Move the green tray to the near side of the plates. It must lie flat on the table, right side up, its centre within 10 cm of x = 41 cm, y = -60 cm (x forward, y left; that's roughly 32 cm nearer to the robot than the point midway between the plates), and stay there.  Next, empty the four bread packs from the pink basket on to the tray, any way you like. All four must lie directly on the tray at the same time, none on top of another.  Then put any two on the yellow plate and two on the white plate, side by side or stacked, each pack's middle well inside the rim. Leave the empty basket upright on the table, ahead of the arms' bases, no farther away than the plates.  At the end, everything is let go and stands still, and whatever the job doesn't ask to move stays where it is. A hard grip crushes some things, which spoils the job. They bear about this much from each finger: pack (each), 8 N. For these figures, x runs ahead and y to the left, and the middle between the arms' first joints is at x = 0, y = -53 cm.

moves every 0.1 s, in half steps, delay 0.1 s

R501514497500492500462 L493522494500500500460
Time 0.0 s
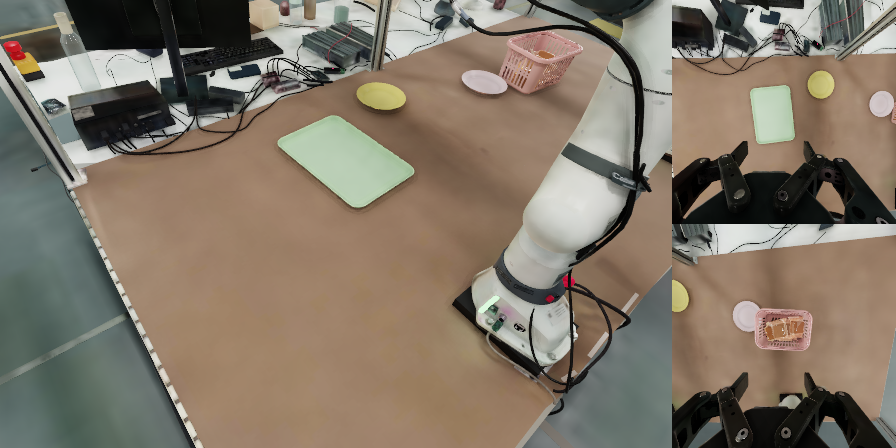C550 R722577624504599489581503558088e795525542 L526569485500599511580494559088e589527381

R504526494501484502462 L487542490498498501460
R505542491501472502463 L479568485498498501460
R506552489503466503478 L474584478498498501468
R509552485503466503492 L474588472498498501482
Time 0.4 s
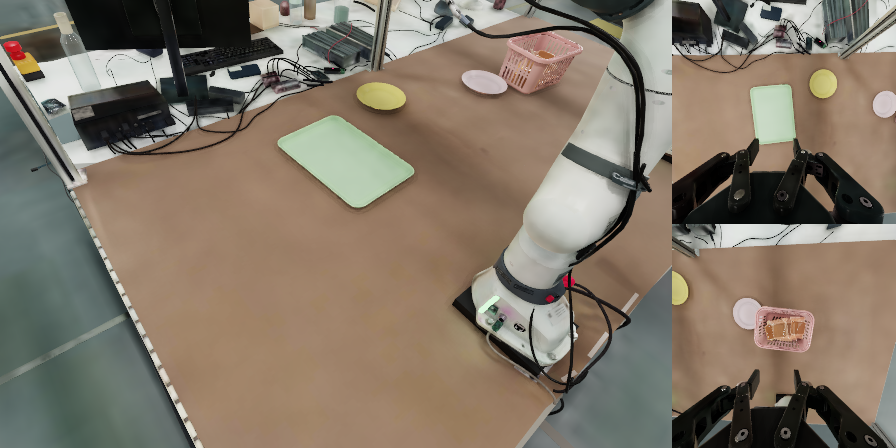C550 R722582624505599488575504566051e795525541 L524577485501600509579494561047e589527380

R513550480506464504500 L474588467498498501494
R516546476506464504500 L475584465
R520546475506462504500 L477582464
R519530477507472501500 L487554468
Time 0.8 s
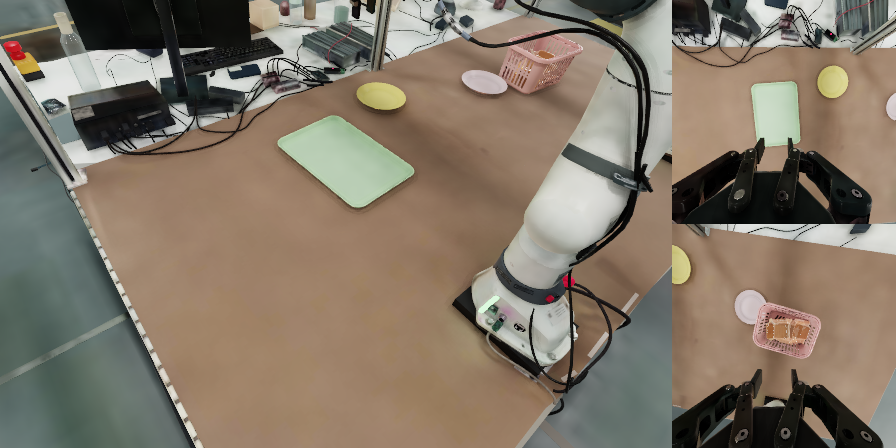C550 R723592622505599489561506579051e796524539 L519593482501600507578494562041e588526380

R518532480507472501500 L489554468499500503500
R517534483508470503500 L487556468
R517542483508464503500 L482568466
R517532484507474501500 L486552471
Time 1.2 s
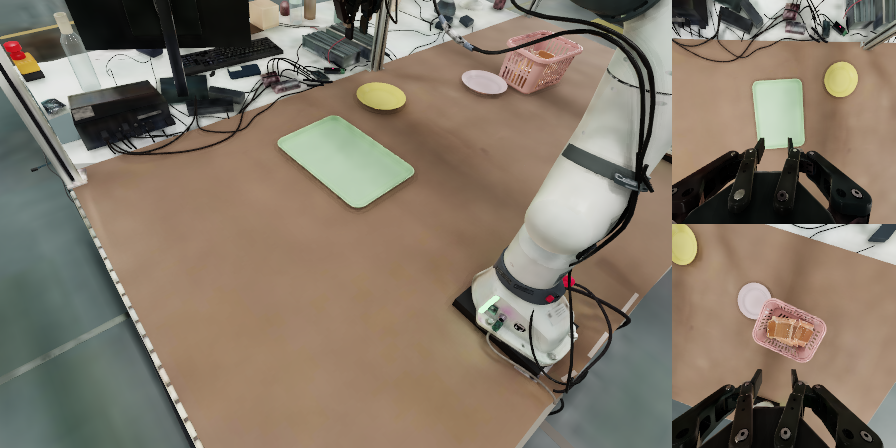C550 R723597621504599490550507586051e798524537 L517601480502600507578495563041e588526379

R519532484507472501500 L484558470500500504500
R517534484507470501500 L482562471
R517540484510464503500 L477572468499500503500
R516530487509474501500 L481554473
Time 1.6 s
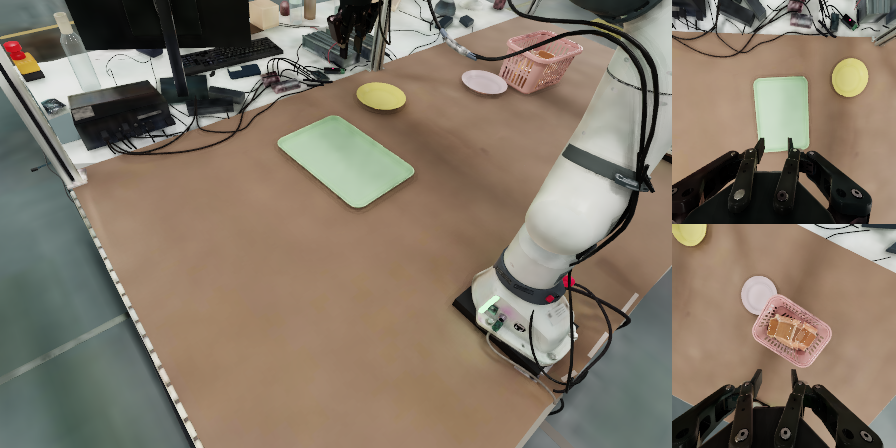C550 R724603619504599490538507592051e799523535 L514612476501600506577495564041e587526379

R517532484509472501500 L477560475497500503500
R519532484509470501500 L474566478
R519538484508464503500 L470580478
R518528486507472501500 L473562481
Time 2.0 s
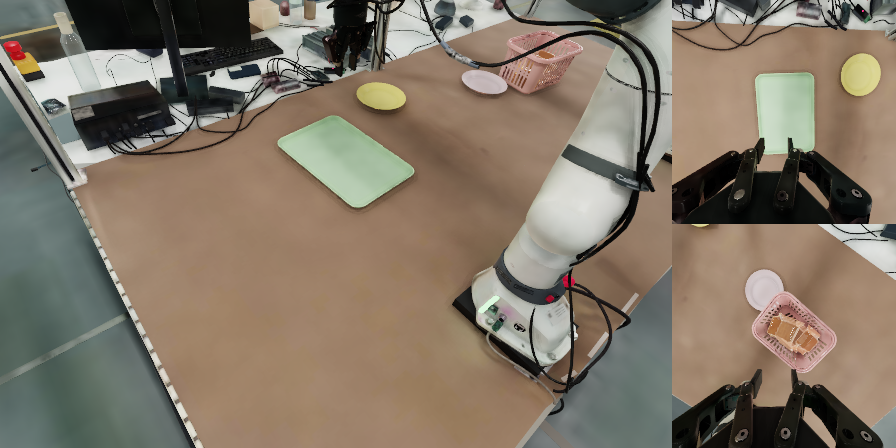C550 R725610618504600492524507597051e800523534 L512621473502600506576495565041e586527379

R518530486507472501500 L470566480497500503500
R518532486509470501500 L470570480
R518540486510464503500 L467580477495500504500
R516528487509472501500 L473562481495502504500
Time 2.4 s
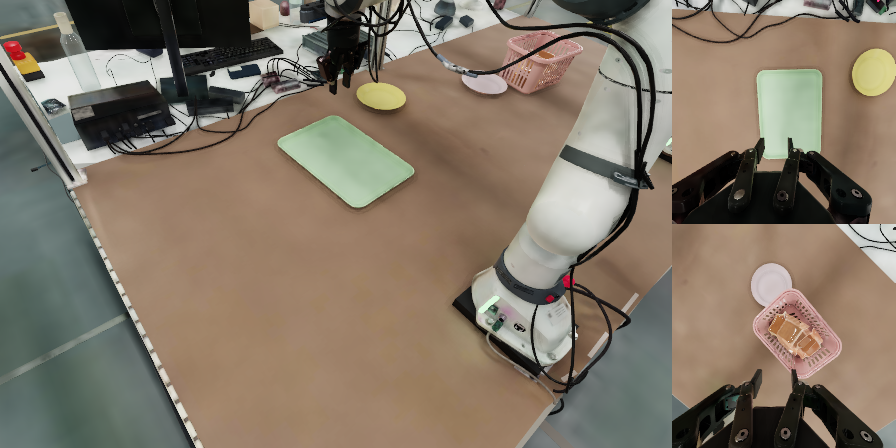C550 R726616616504600493510507599051e800523533 L509632471502600505575495566041e583528381

R518530486507472501500 L470566480495502504500
R518530486508470503500 L468568480498502505500
R518536486508464503500 L464578476496502506500
R517526489508472503500 L470560480498502505500
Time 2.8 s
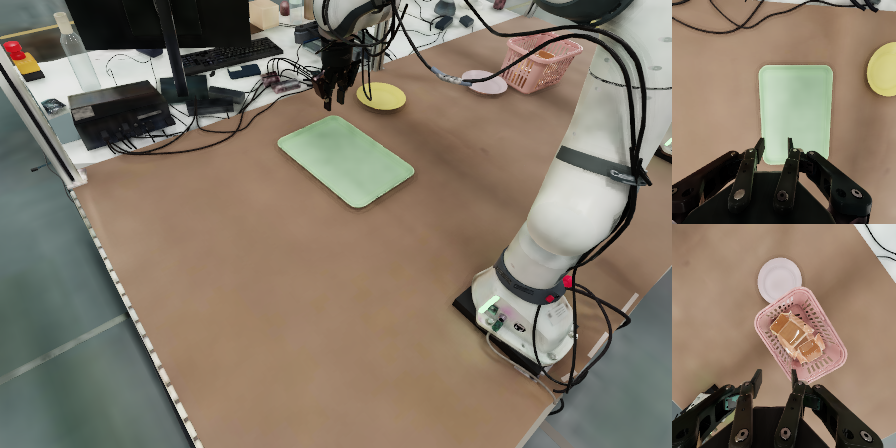C550 R727622615503600494496506600051e801522532 L506643468502600504574496567041e580530384

R518528486507472501500 L470566480495502504500
R519530488508470503500 L468570480
R518536486508464503500 L465580477495502504500
R517526489507474501500 L471562481
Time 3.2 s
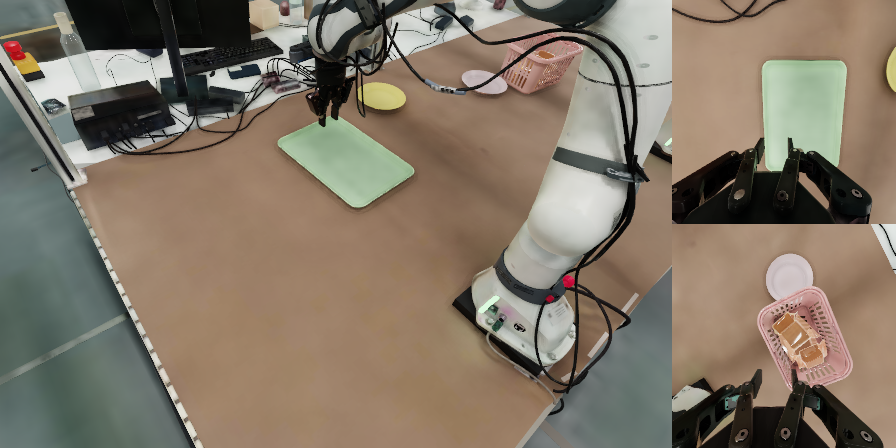C550 R727629613503600495482505598051e801522532 L503653466502600502574497568041e576533387

R519530488507472501500 L470566480
R517530489508470503500 L468564480498502505500
R518532491508468503500 L468562480
R518526491508474503500 L474552483
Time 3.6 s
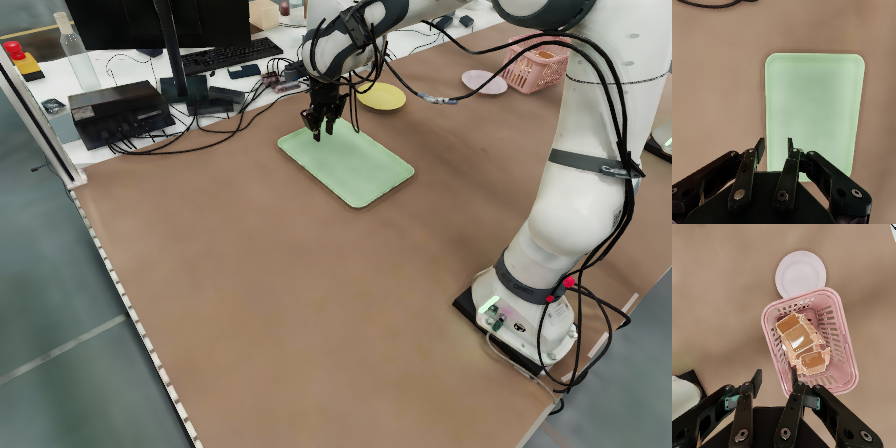C550 R729636612502600496467504594051e801522532 L500664463502600501573498569041e572537390

R518524491507474501500 L479542485497502503500
R516522491507474501500 L480530489
R514520492507474501500 L481522490497504503500
R513518495507478501500 L482516492498504505500
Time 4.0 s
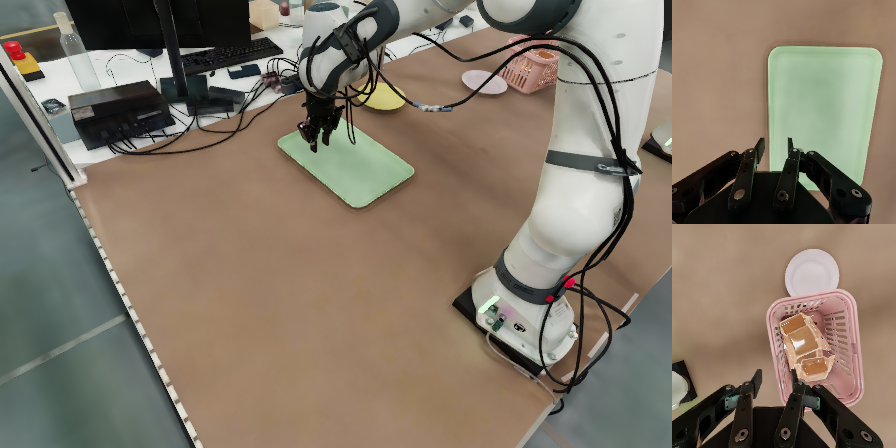C550 R729640610501600497458503590051e801522532 L499669462502600501572498569041e570539391

R513516495505480502500 L480514493498504505500
R512508497505486502500 L483510494498504505500
R511506500505486502500 L483506496
R508508499505486502500 L486504497
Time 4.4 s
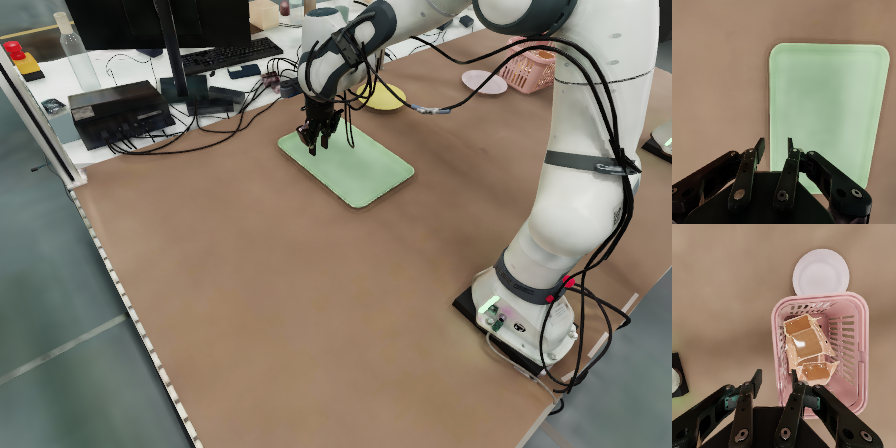C550 R730643610501600497451503587051e801522532 L498671461502600500572498569041e569539392

R508510499505486502500 L486500497
R507510497505488502500 L486500497
R506504500505490502500 L486500497
R506500500504494500500 L488500498
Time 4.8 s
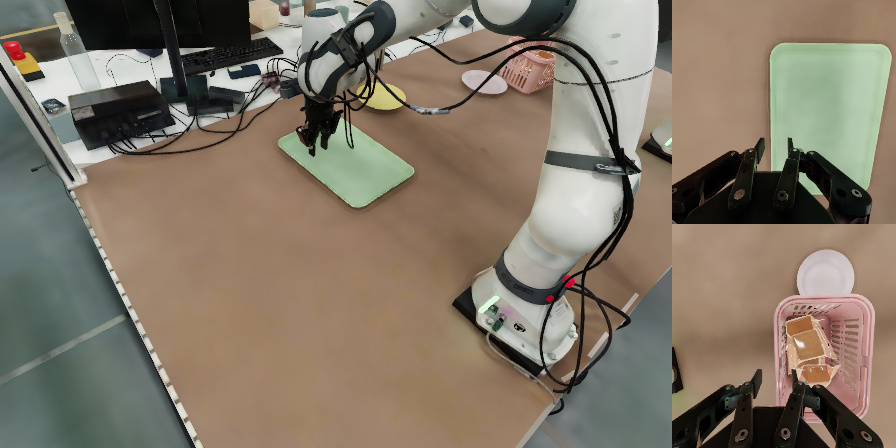C550 R731645609500600498447502585051e801522532 L498671461501600500573499568041e569539392

R504496500504496500500 L491500499
R505494502 L494500500
R505494502
R505494502
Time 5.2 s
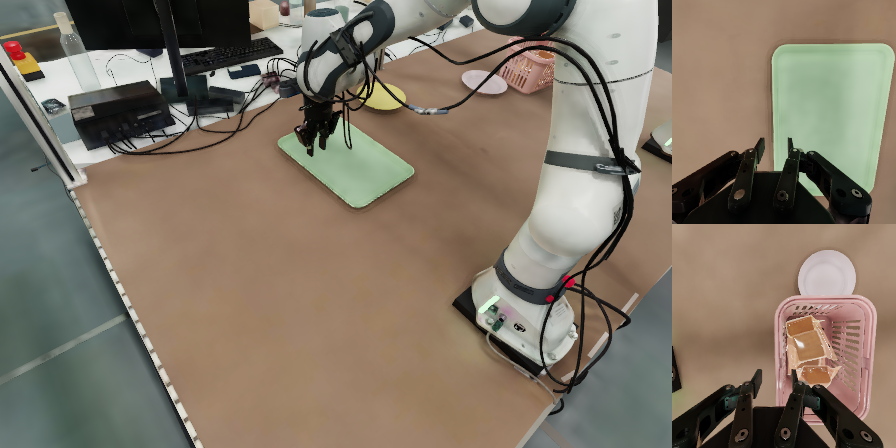C550 R731645609500600499446501584051e801522532 L497671461500600500574500568041e569539392

R506494500
R506494498
R504494499
R502496499
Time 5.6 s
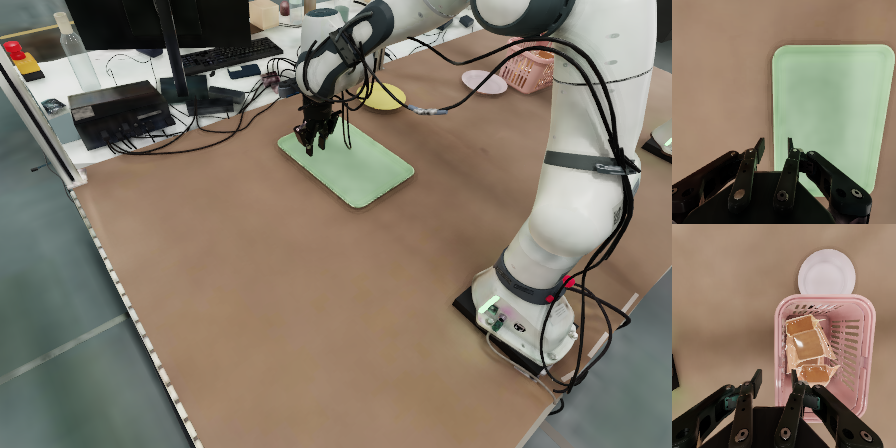C550 R731645609500600500445500584051e802522531 L496671461500600500574500568041e568540392

hold
hold
hold
hold
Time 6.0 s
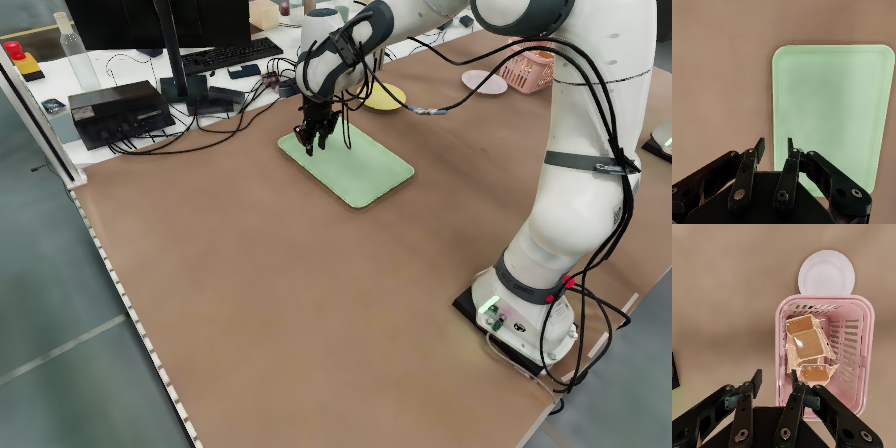C550 R731644609500600500445500584051e802522531 L496671461500600500574500568041e568540392

R496522500 L500522496
R492542501 L497542493
R489570500 L494570490
R488590503 L493592488
R489580504 L494576491
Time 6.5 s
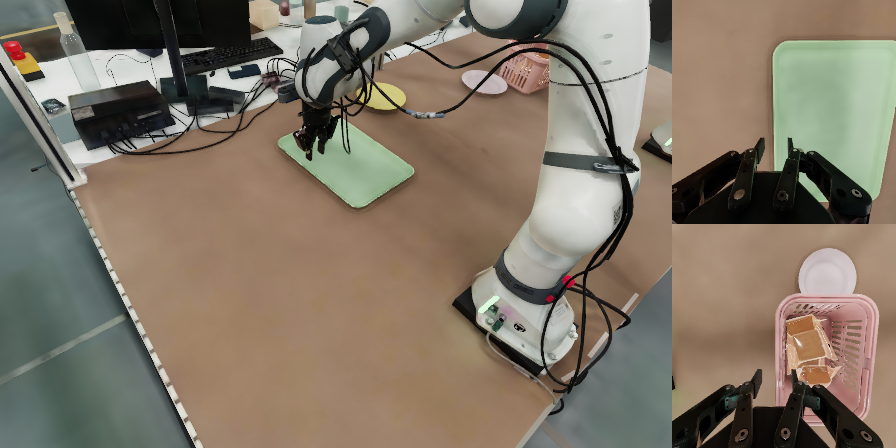C550 R731650609499600501445499583051e801522532 L496678460500600499573500568041e566542394

R489574504 L498566494
R490564506 L499552498
R490554506 L498536501
R491550506 L496528501
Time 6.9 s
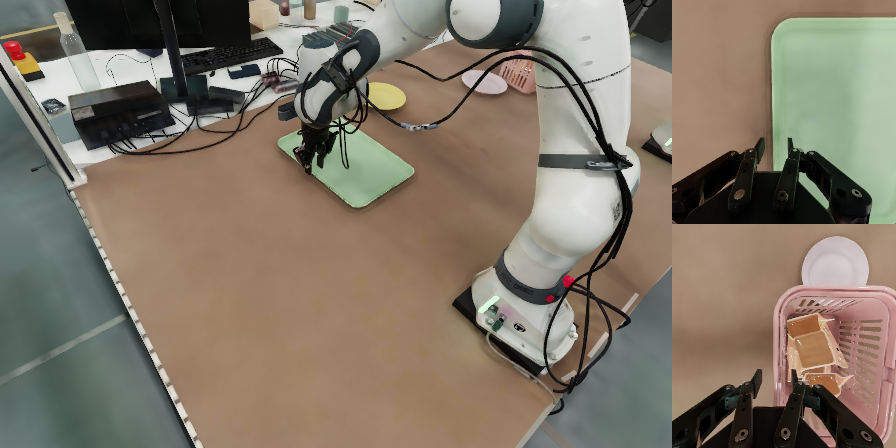C550 R731658609500600501444499583051e797524536 L496688459501600499573500568041e562547396

R491538506 L496524501
R491526506 L496522501
R493518505 L496514501
R493514505 L496508501
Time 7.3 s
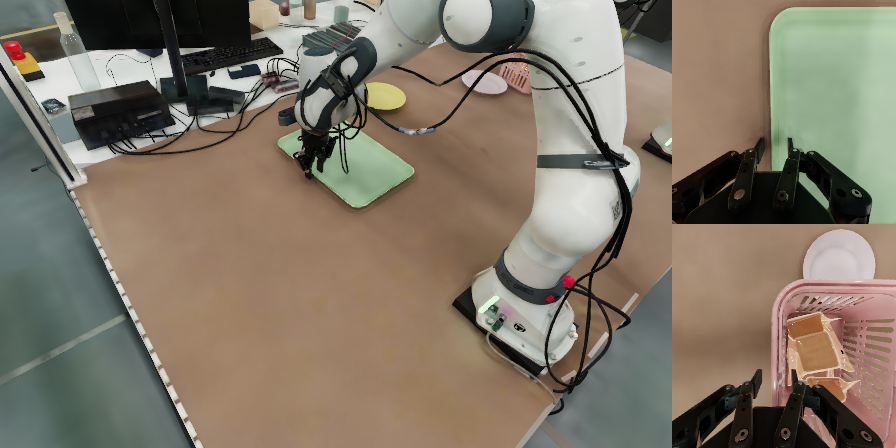C550 R731662609500600500444499583051e796524538 L496692459501600499573500568041e561549398

R491512506 L496502501
R493512505 L496500501
R493512505499502498460 L496500500501500502460
R491510506499502498460 L497500499501500502460
